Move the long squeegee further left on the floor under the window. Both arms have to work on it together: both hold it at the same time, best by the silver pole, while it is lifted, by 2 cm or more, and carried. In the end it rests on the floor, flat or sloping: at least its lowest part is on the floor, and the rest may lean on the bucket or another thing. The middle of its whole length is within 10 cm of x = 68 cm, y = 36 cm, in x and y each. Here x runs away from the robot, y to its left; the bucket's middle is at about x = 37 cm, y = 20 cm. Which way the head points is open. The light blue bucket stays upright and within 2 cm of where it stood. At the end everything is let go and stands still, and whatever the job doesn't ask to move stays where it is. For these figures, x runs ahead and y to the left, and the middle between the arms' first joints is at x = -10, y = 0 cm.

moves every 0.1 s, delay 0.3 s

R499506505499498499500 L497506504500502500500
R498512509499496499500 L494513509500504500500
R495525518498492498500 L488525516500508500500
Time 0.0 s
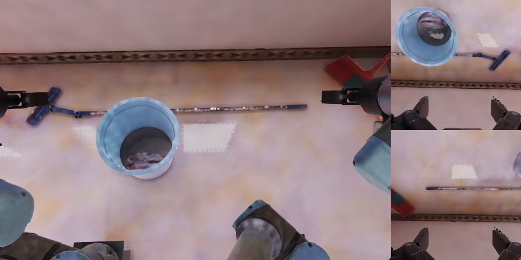C568 R590644328499588548400502495088 L410641322499586550400501496087

R494531522497489498500 L486531521499511501500
R492542530496486496500 L481541527499515501500
R492547534496484496500 L479547531499517501500
R491552536496483496495 L476552533500517500495
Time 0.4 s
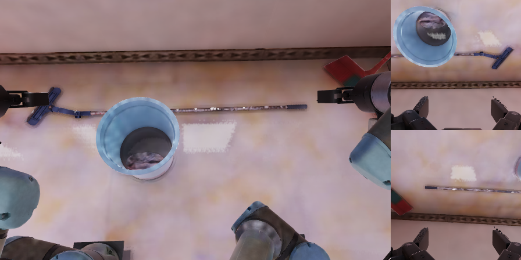C568 R589649332498589546401503489088 L407646326502586550400501502087

R491552536495482496495 L477552533499517501495
R491552535495483495493 L478552532499517501493
R491553535495483495500 L479552532499518501500
R491553534496483496500 L479553532500518500500
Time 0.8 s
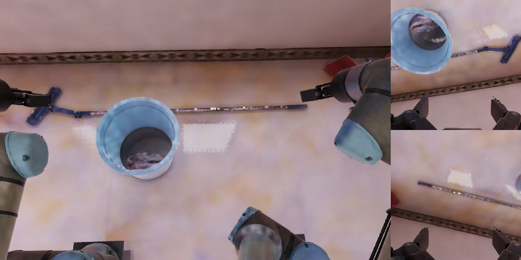C568 R586665344494591541405507470085 L400663337511587548403500523084

R491553534495482496500 L479553532500518500500
R491553534495483496500 L479552532500518501500
R492553534495483495500 L480552532499518501500
R493552533496483495495 L481553532499518501494
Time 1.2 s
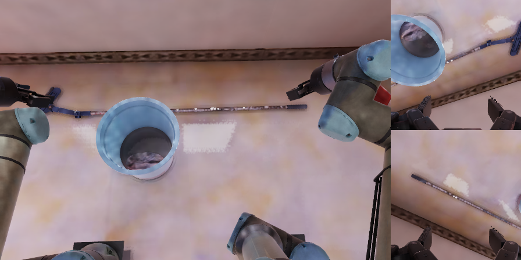C568 R583684356491593534414510449080 L392682348521587544410499544080

R493553533496482495495 L481554532499517500494
R492553532496483496493 L482555531500517501492
R492554532496483496500 L482555531500517501500
R492554531496483496500 L484555530500518501500
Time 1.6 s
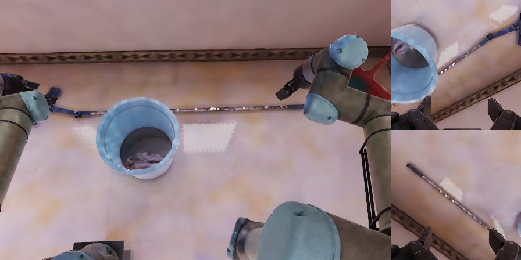C568 R580703368490596526428511432078 L385701360529588537422499563077

R493555531496482495500 L484555530499518500500
R493555530495483495500 L486557529499518500500
R493556529495483495500 L486558529499518501500
R493556528495483496495 L488559527500518501495
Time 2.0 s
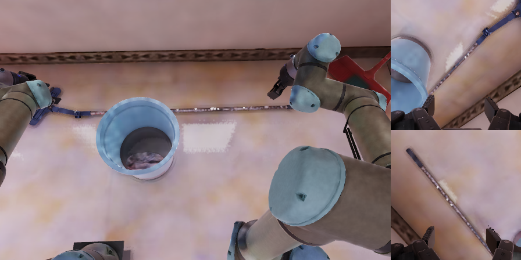C568 R577722379490598519445510417073 L379721371536589530438499578072

R494557527496482496495 L489558527500518501495
R494557526496482495493 L491559526499517500493
R494558525496483495500 L492560526499517501500
R494559523496483495500 L495561524499517501500
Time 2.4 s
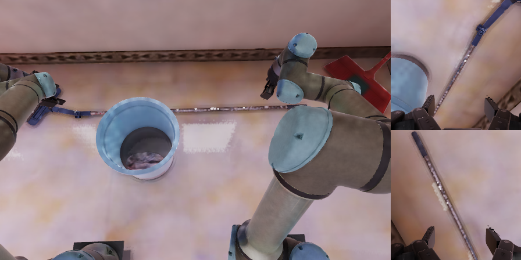C568 R575742390492599511464508407070 L375742381541589520457499590070

R495560522496483496500 L497562523500518501500
R496561520496482496500 L500562521499518500500
R496561519495483496500 L502563520499518500500
R496561516497489497500 L506563517499512500500
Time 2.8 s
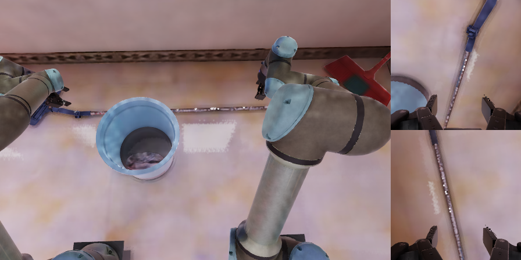C568 R573763398496600505486504401066 L372764390543590510477500597065

R496562515498495498500 L509564516500505501500
R497557511 L512558512
R498552509 L513552511
R499542504 L513541506
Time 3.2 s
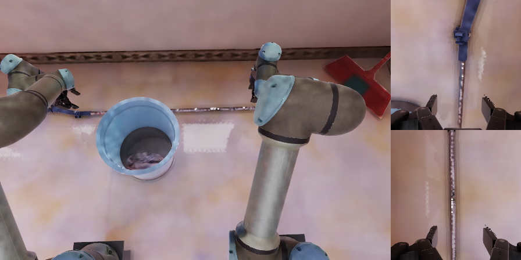C568 R571785405500600500504500400066 L373786397544590501496501600065

R499537503 L513535505
R499526501 L511525502
R500521501 L509519502
R500511500 L505509501
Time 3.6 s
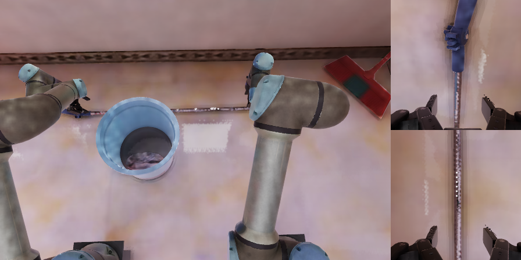C568 R571802408500600500504500400066 L377804400543590501496500600065

R500506501 L503504501
hold
hold
hold
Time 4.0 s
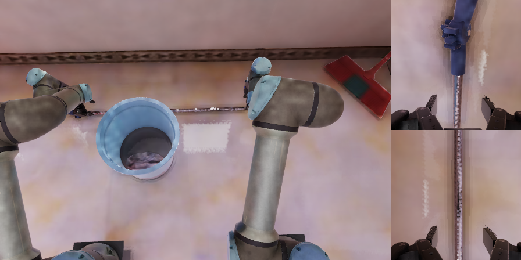C568 R570809408500600500504500400066 L380810400543590501496501600065

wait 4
R501507500 L505506500
R502515500 L511513500
R504523500 L517519499
R505526500 L519522497500500499500
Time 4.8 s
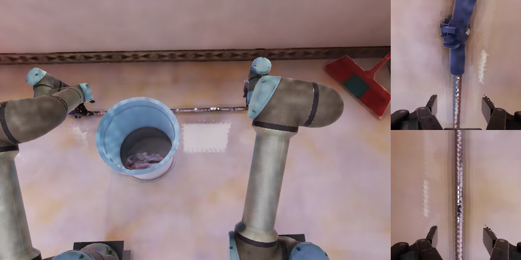C568 R570809408500600500504500400066 L380810400543590502496500600065

R504525500 L515521497
R503523500 L511520498
R502517501 L505515499
R501513501 L502511500
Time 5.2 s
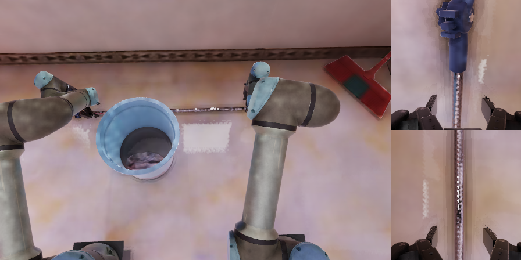C568 R571817408500600499504499400066 L386816400544590502496500600065

R501508501 L500506500
R500505500 L500504500
R501502500501499500470 L500501500500500500470
R501499500501499500470 L500500500500500500470
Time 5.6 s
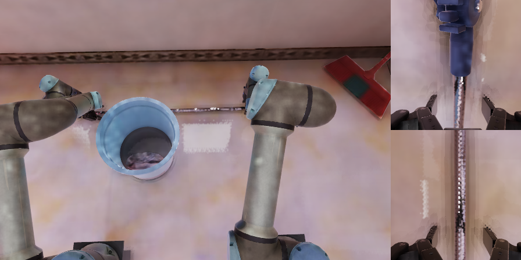C568 R572823408500600499504499400066 L388822400544590502496500600065

R500499500501500500460 L499499500500500500460
R500498500500500500460 L499498500500500500460
R500498501500500500465 L500498500500500500465
R500498500500500500477 L500498500500500500475
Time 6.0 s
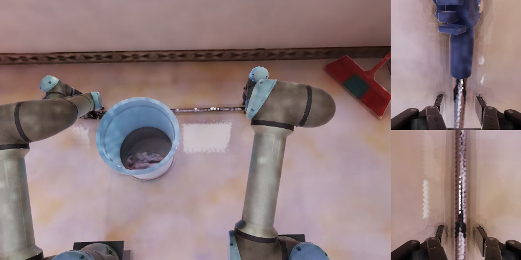C568 R572824408500600500505500400041 L388822400544590502496500600041

R500498501500500500482 L499498500500500500481
R500498501500500500482 L499498501501500500481
R500498501500500500482 L499499500500500500481
hold
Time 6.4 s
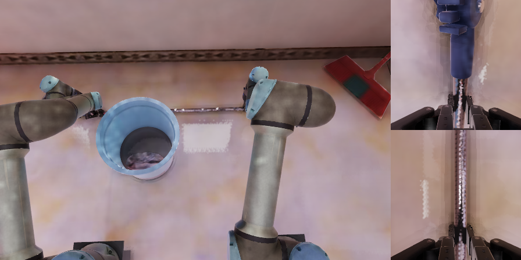C568 R572824408500600500504500400018 L388822400544590502496500600018

hold
R500495500 L500495501
R500491500 L500491501
R500482500 L499481500
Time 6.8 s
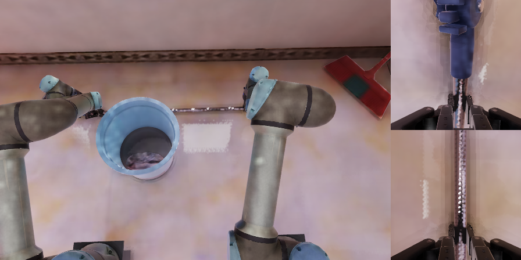C568 R572823408500600500504500400018 L388822400544590502496500600018

R499476499 L499476499
R497471500 L496471500
R495471501 L494471500
R493477502 L492477500
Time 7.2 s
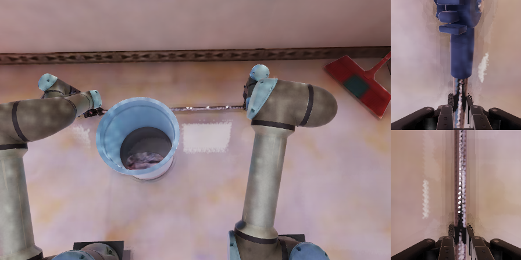C568 R572819408500600500504500400018 L388818400544590502496500600018

R492483501 L492483500
R495492500 L494493500
R498497499 L497497500
hold
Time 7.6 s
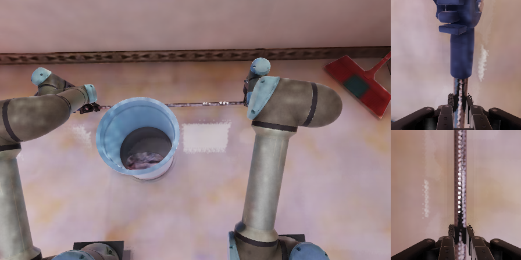C568 R570810409500600500504500400018 L386808400544590502496500600018

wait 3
R494500501500499500490 L493498501
R487498503 L487496502501499500490
R474496507 L473494503
R465494510500499500490 L465494503
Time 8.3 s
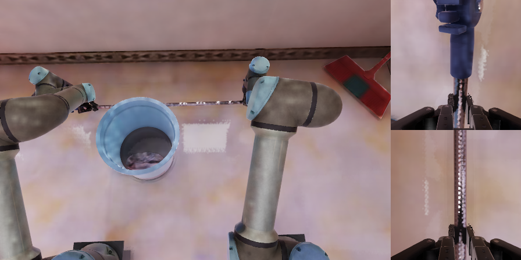C568 R569808409500600500504500400018 L385807400544590502496500600018

R454494514 L454493505500498500490
R449496514500498500490 L449496504
R445498515 L445498504
R445499514499498500490 L445500504500499500490
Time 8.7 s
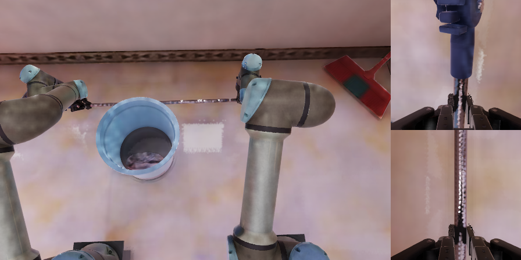C568 R559806412500600500506500400018 L375804401544590503495499600018

R445502515499498500490 L445502504500498500490
R445504515 L445504504
R445509515500498500490 L446508504500498500490
R446512514 L446512504
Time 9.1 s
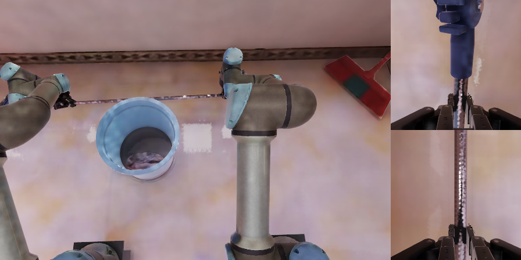C568 R540804417500600500508500400018 L356803403544590504493499600018

R454520512 L455520503
R463525509500499500490 L463525503499499500490
R479530505 L479530500
R488530502 L488531500
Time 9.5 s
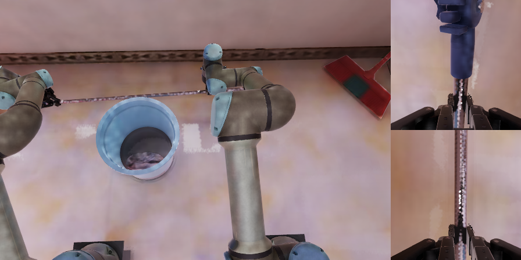C568 R520807423500600500510500400018 L337805405544590505490499600018

R496527500 L496527498
R498523500 L497523499
R499517500 L499516499
R500514500 L500514499
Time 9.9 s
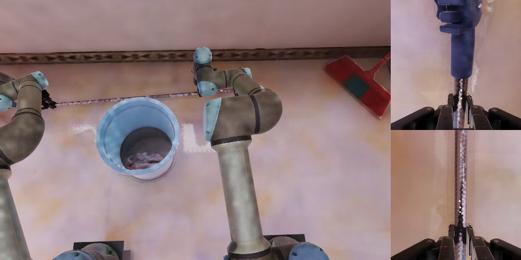C568 R512816425500600500511500401018 L329815406544590505490500599018

R500510500 L500510499
R500509499 L500508499
R500505499 L500505499
R500504499 L500503499
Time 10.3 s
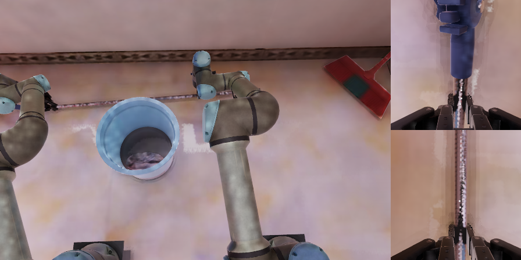C568 R512822425500600500511500401018 L329820406544590505490500599018

R500502500 L500502499
R500502500 L500502499
R500502500 L500502499
R500502499 L500502499
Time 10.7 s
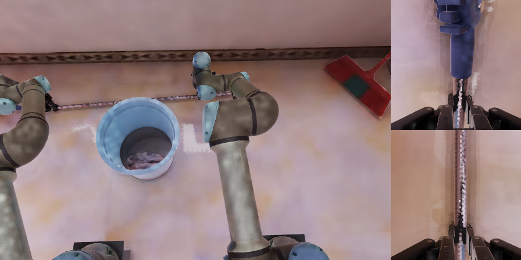C568 R512823425500600500511500401018 L328821406544590505490500599018

R500502499
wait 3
R501500500500500500540 L500499500500500500540
R501499500500500500540 L500499500500500500540
R500497500500500500540 L500496500500500500540
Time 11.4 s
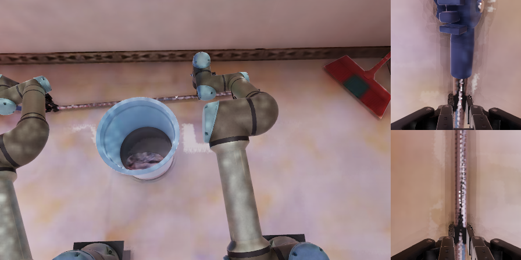C568 R512823425500600500511500401018 L328822406544590505490500599018

R500495500500500500540 L501494500500500500540
R500485500500500500540 L501485500500500500540
R500476500500500500532 L501479500501500500534
R500461499500500500519 L500464499501500500521
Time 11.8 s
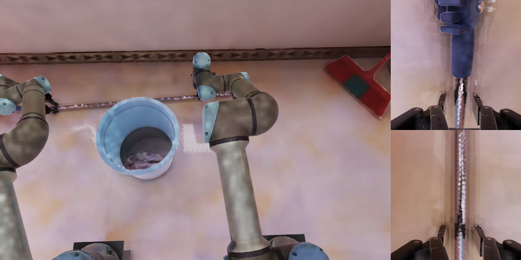C568 R512823425500600500511500401049 L328821406544590505490500599047

R500453499500500500506 L500454498500500500508
R500446496 L500446496
R499446495 L501447494
R499446491 L501448491
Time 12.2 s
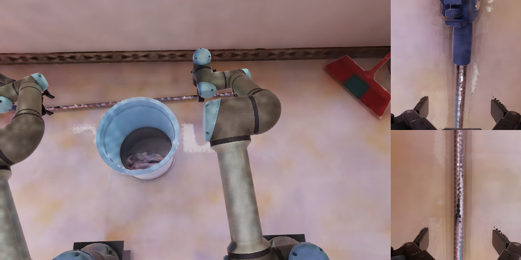C568 R512815424500600500511500401087 L328813405544590505490499599087

R499446490 L501448489
R500453488 L501454488
R500458489 L501460488
R500471491 L501472491
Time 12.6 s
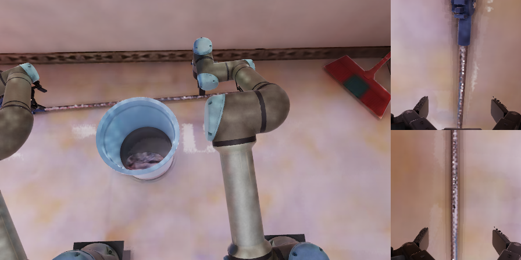C568 R512796422500600500511500401087 L329794403544590505489500599087

R499477493 L501479492
R499489496 L501490496
R499493498 L500495498
R500498500
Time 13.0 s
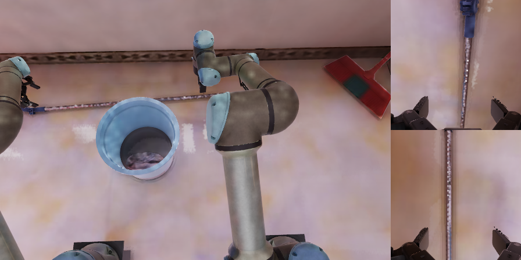C568 R512783418500600500511500401087 L329781399544590505489500599087

R500498500
R500498500
hold
hold
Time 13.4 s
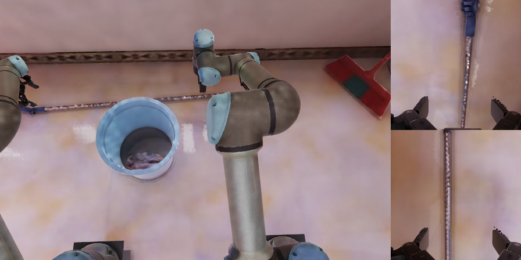C568 R512781418500600500511500401087 L329779398544590505489500599087

hold
hold
hold
hold
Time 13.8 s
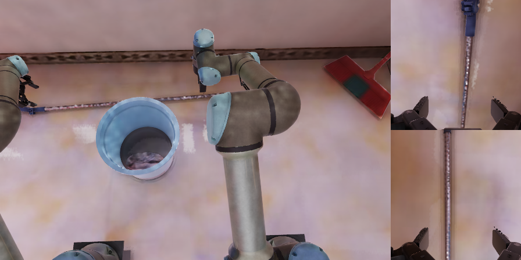C568 R512781418500600500511500401087 L329779398544590505490500599087

hold
hold
hold
hold
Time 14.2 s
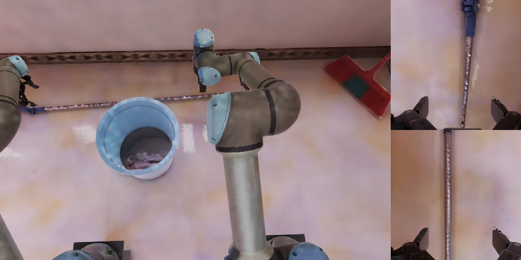C568 R512781418500600500511500401087 L329779398544590505490500599087

hold
hold
hold
hold
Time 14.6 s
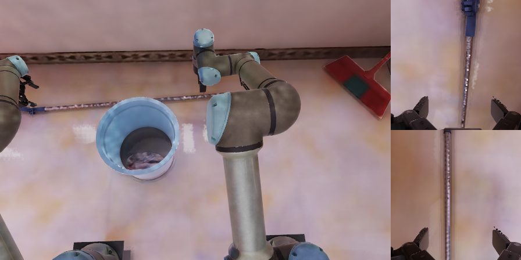C568 R512781418500600500511500401087 L329779398544590505490500599087

done
